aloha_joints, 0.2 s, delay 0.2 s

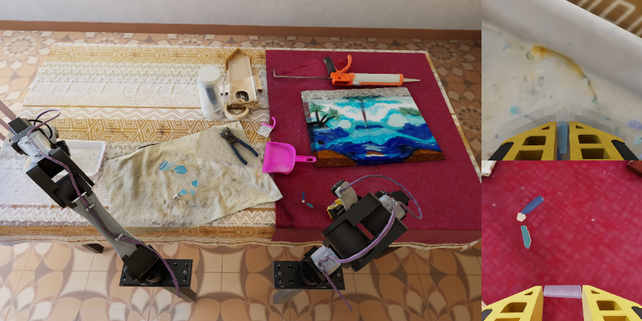R joints -53 86 38 -44 -41 -94, 209 -328 52, 51 41 -75, 64 -76 2, 24. L joints 49 146 125 -49 8 22, 396 640 14, 33 15 -93, 43 -90 0, 4. Camera -148 -16 955, 50 0 -87, 1 -100 1
[0.847, 2.556, 2.182, -0.850, 0.142, 0.376, 0.05, -0.926, 1.499, 0.664, -0.766, -0.721, -1.648, 0.26]

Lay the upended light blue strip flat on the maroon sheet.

[0.847, 2.556, 2.182, -0.850, 0.142, 0.376, 0.00, -1.129, 1.696, 0.605, -0.603, -1.075, -1.703, 0.21]
